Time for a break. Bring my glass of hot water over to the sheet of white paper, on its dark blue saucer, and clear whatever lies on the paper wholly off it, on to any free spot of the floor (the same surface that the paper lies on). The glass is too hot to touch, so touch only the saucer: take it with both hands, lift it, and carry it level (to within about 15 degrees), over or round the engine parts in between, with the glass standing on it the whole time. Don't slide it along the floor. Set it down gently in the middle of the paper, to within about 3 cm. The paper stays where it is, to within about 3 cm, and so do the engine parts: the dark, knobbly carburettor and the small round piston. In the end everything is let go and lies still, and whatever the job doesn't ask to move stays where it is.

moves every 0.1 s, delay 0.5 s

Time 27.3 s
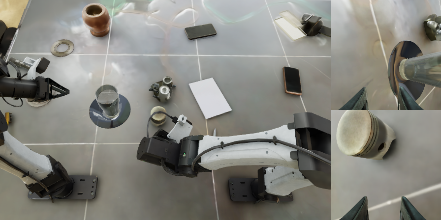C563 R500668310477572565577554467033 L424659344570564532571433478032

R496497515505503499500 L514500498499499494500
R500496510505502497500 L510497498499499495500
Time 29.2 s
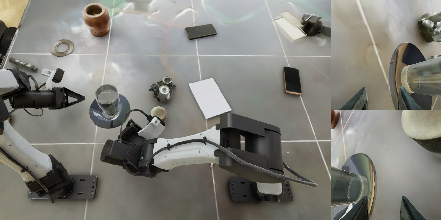C563 R481669321482552583565570470033 L433669345577554534563428472032

R486511513498498500494 L517506500
R486512513498498500494 L517506499498498499500
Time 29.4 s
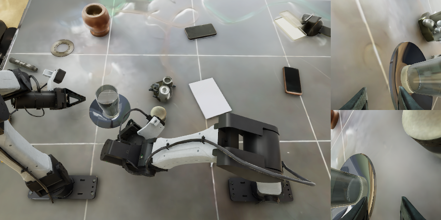C563 R481669322483552584565569470033 L434670345577554534563428471032

R488510509498498500495 L513504499497498499494
R490509506498498500500 L510503500497498500494
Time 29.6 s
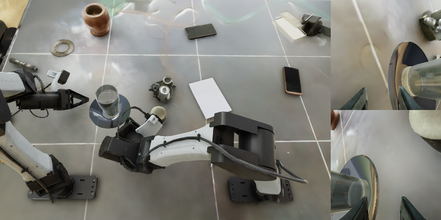C563 R479670325483551584565570470033 L437671345577554534563429470032

R493505502498498500500 L504501501
R494503499498498501500
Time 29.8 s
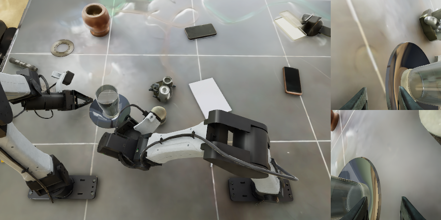C563 R477672328484551585565570470032 L440673345577554534563429469032

R496502498498498501500 L498500502
R496502498498498501500 L498500502
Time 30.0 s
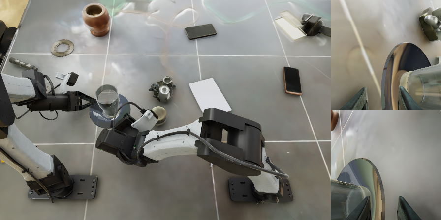C563 R475674330484551585565570470027 L443674345577554534563429469031

R497503498498498501500 L498500502
R497503498498498501500 L498501502
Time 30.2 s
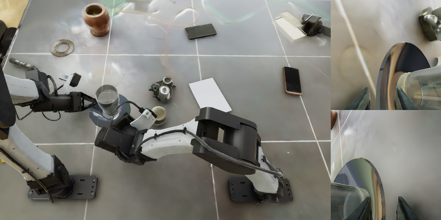C563 R475675332485551585565570470026 L445674345577554534563428470027

R498503498 L498501501
R499502498
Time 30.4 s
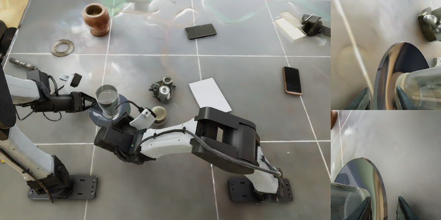C563 R474675332485551585565570470026 L445674344578554533562427472027

R500502499
hold
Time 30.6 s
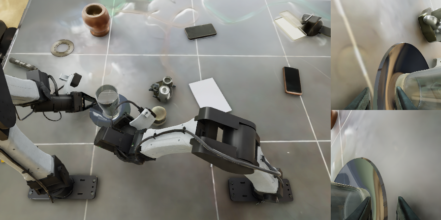C563 R474675332484551585565570470026 L445674345577554534563427472027

hold
hold
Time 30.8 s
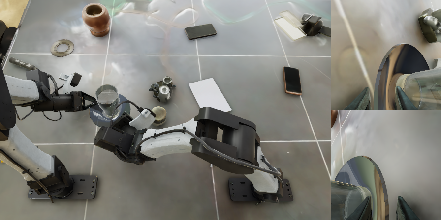C563 R473675332483552584565570470026 L445674345577554534563428472027

hold
R501501500500500500495 L500500500500500499495
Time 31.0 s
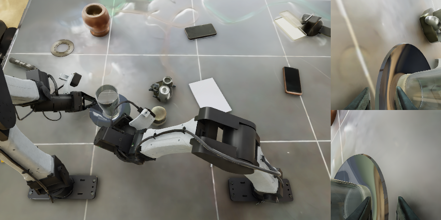C563 R473675331483552583565570470026 L445674345577554534564428472027

R501501500500500499495 L500500500500500500495
R502501500500500499490 L500500500500500500490
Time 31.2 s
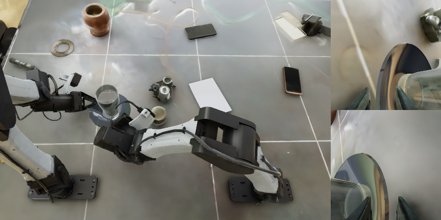C563 R473675331482552583565570470026 L445674345576555534564428472027

R502501500500500499490 L500500500500500500490
R502501500500500499491 L500500501500500500491
R502501500500500499493 L500500500500500500493
R502501500500500499494 L500500500500500500494
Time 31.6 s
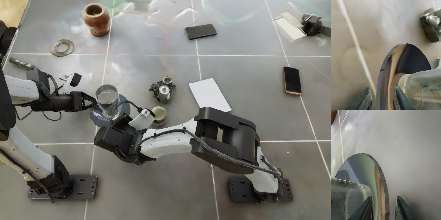C563 R473675331482552583565570470023 L445674345576555534564428472023

R501500499500500500495 L501498500501500498495
R501500499500500500495 L501498500501500498495
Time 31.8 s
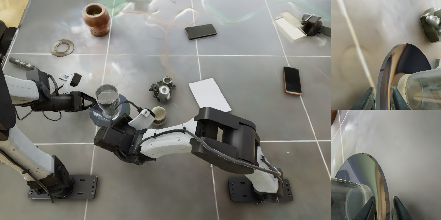C563 R473675331482552583565570470016 L445674345576555534564428472016

R501500499500500500495 L501498500501500498495
R497479501502501504505 L500488507503501498505
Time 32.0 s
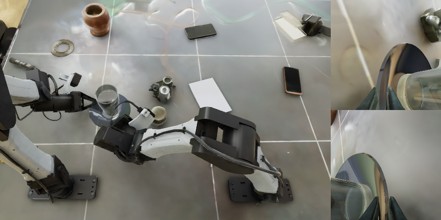C563 R473675331482552583565570470009 L444675345576555534564429472009

R494459503504501509500 L500478513506501497500
R494444504505502510500 L500464515508501497500
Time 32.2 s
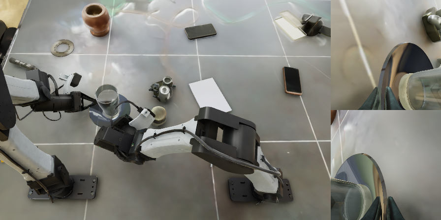C563 R473675331482552583565570470008 L444675345576556534565429472007

R494430505506502510500 L501452514509501497500
R495419504506501510500 L502440513509501497500
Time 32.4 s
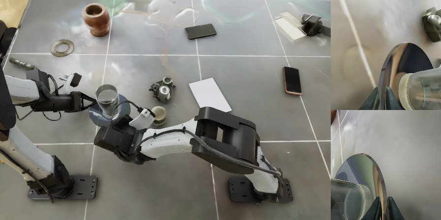C563 R473675331482552583565570470008 L444675345576556534565429472007

R497413505505501509500 L502435513508500498500
R510418506504498507500 L510432512508497499500
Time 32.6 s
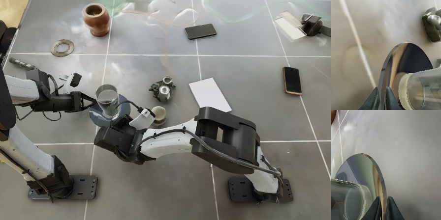C563 R473675331482552583565570470008 L444675345576556534565429472007

R522426508504495505500 L518431512508495500500
R535439511504489504500 L531448507504490500500
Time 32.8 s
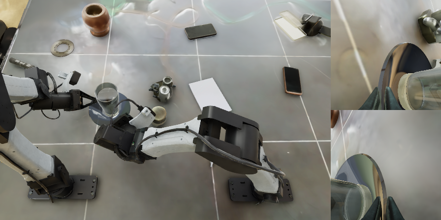C563 R473671332482552584564571470008 L445671345577555534564428472007

R542452513503485502500 L539467503499486499500
R547469514503481498500 L544485500493481498500
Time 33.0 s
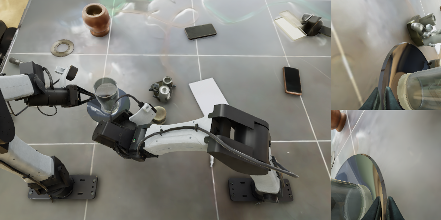C563 R474664332482551584563572470008 L445663345577553534563428471007

R547480514503478497500 L545497500489477496500
R547486517504476496500 L547501502489475495500
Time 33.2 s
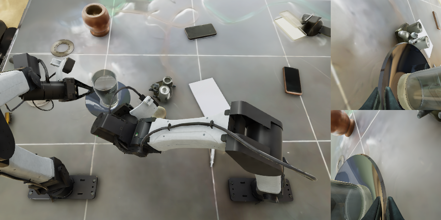C563 R476654333481550584562573471007 L447653346577551537562428469007

R546488517505475496500 L548501502489474493500
R545489516505474496500 L551496505490474492500
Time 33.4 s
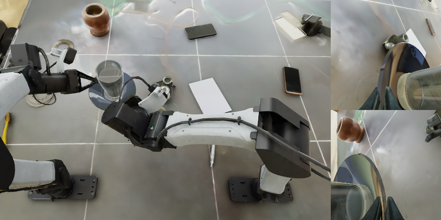C563 R482645336476547585559576474007 L453642348576548543564432463007

R543489515506474496500 L555490509493474491500
R542490514507473496500 L557490510494474491500
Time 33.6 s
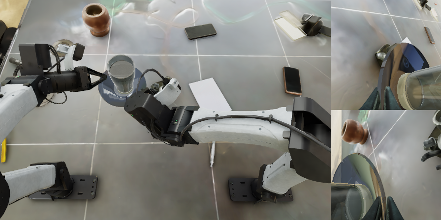C563 R491642339469547583561577479007 L461639348573547550566433466007

R541490513507472496500 L558489510495474491500
R538485517509471496500 L559486509498474492500
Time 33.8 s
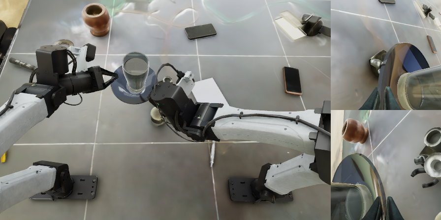C563 R501642342462547580563576485007 L470638349568547556569432474007

R535481519510470496500 L560485509499474492500
R535482517510469497500 L560485508500474492500
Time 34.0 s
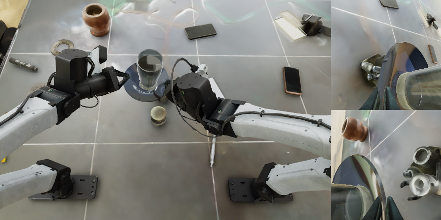C563 R511641346455547575565576492007 L479639349562548562570430484006

R535480517510468497500 L560483508501474493500
R534480517512467499500 L559483509503474493500
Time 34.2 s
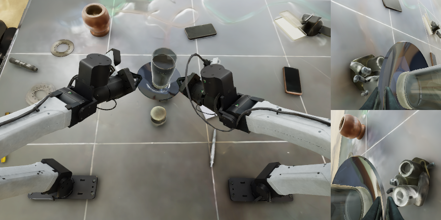C563 R520643350449549571566575497007 L489640349556550567570429495006

R533479517513467500500 L559482509505473494500
R530486517514468502500 L556490509506474494500
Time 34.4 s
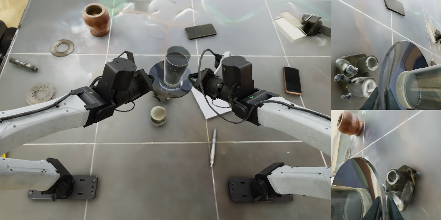C563 R530644354443550565567574502007 L499641349548551571569428505006

R528491517516469503500 L554497509507475495500
R520505515517472504500 L543512510507477495500
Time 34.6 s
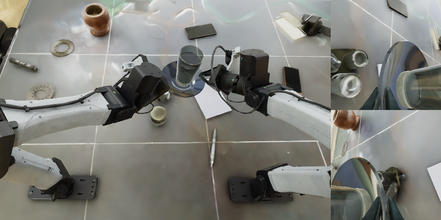C563 R539645357437553557568573507007 L509643349541554574568428514006

R513515513518475505500 L535523511508480495500
R500524504516480506500 L516535509508484497500
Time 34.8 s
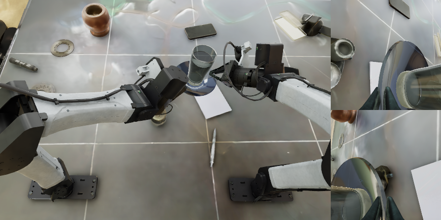C563 R549647361433555549568573511007 L519644349533556576566429523006

R491528497513484507500 L502541508507488500500
R486518496512488507500 L495530509507491501500
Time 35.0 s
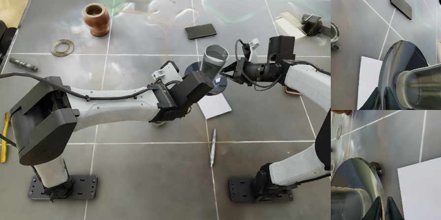C563 R558649363428557540566573515007 L529646349525557578564429530006

R484514493509490507500 L493525508506493502500
R484508494508491507500 L493518508506494502500
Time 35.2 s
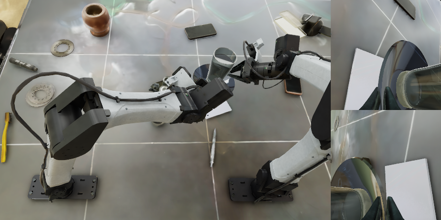C563 R564655366425557534565573521007 L537652349518557580561429536006

R485504495507492507500 L493515509505495502500
R485503494506492506500 L492514506503496503500
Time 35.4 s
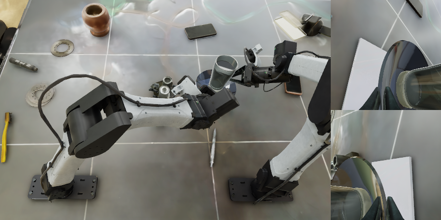C563 R567662367423556530563573527007 L540660349515556581559429538006

R485503493505493506500 L490514504501497504500
R488501496505493504500 L491510504502497504500
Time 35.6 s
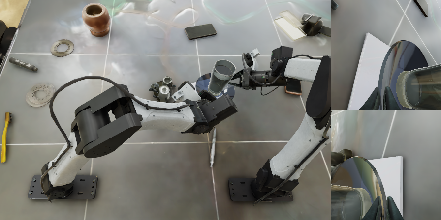C563 R567668367422555530562572530007 L541666348514555582558428539006

R490500501505494502500 L492507505503497504500
R491497502506494502500 L492504507504497504500
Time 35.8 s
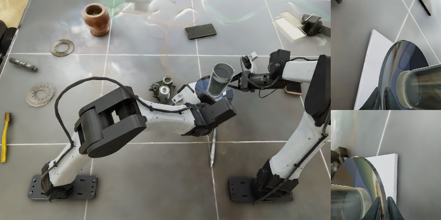C563 R567671367422555530562572531007 L541669348514555582558428539006

R491497502506494502500 L492504507504497504500
R491496502505494502500 L492504507504497504500
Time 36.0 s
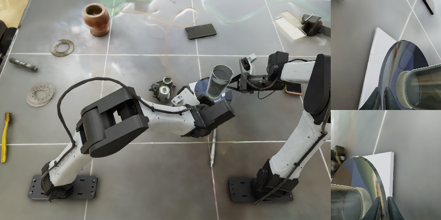C563 R567673366421554529562572531007 L540671348514556582558428539006

R491496502505494501500 L492504507504497504500
R491496502505494501500 L492504507503497504500
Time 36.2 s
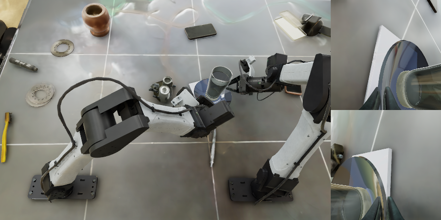C563 R566674366421554529561573531007 L540672347514557581558429540006

R491496501505495501500 L492504506503497504500
R491497501504495501500 L492503505502497504500
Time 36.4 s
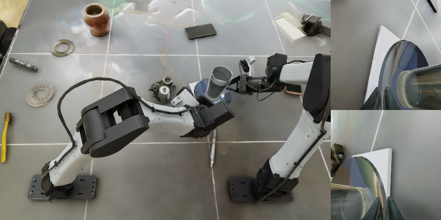C563 R566674366421554529561573531007 L540672347514557581558429540006

R492497500503496501500 L493503505502497504500
R493497500503497501500 L494502505501498503500
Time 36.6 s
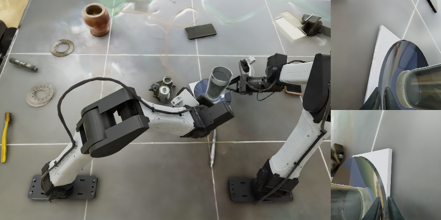C563 R566674366421554529561573531007 L540672347514556581558429540006

R495497498 L495502505
R496498498 L496500505
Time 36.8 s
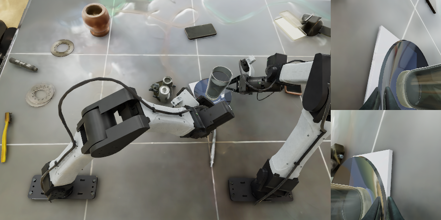C563 R566674366420553529560573533007 L540672347514556582558428539006

R497498498 L497500504
R497498498 L498500504
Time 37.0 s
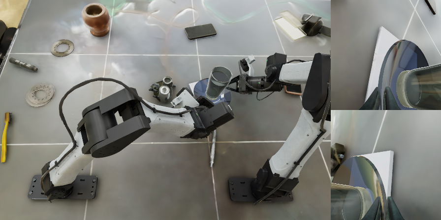C563 R566674367420553528560572534007 L540672348513555583558428539006

R498498497 L498500504
R498498497 L498500504
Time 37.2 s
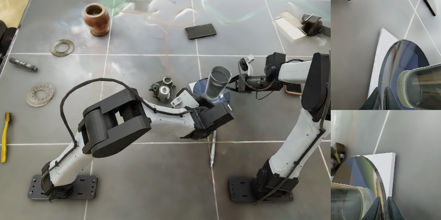C563 R565674367420553528560572536007 L540672348512554583558429539006

R498498497 L499500504
R499498497 L499499503
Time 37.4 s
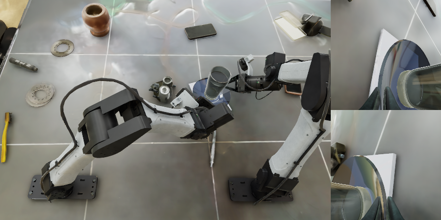C563 R565674367420553528560571537007 L539672348511554583559429539006

R499499497 L499499503
R499498497 L500499503
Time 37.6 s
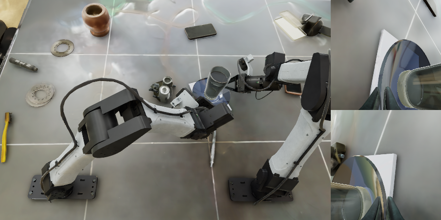C563 R565674367420553528560571537007 L539673348511554583559429539006

R499498497 L500499503
R499499497 L500499503
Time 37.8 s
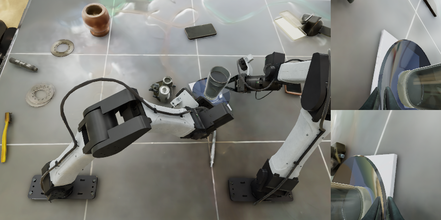C563 R565674367420553528560571538007 L539673348511554583559429539007

R499498497 L500499503
R499498497 L500499503
